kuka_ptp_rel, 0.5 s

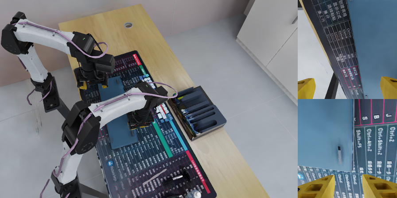R joints 16 122 102 -81 -4 -68, 348 -139 90, -21 1 -98, 97 -10 -21, 30. L joints -34 97 85 -83 2 -108, 233 88 163, -9 2 -100, 96 -28 -9, 71. Camera 258 -460 884, 21 46 -86, 92 -40 1

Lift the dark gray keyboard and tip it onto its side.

R: PTP_REL {A1 0.31, A2 2.93, A3 -6.05, A4 4.26, A5 -1.29, A6 -0.29}
R: GRIP(29.7)
L: PTP_REL {A1 0.01, A2 0.17, A3 -0.03, A4 -0.14, A5 0.15, A6 -0.24}
L: GRIP(70.1)
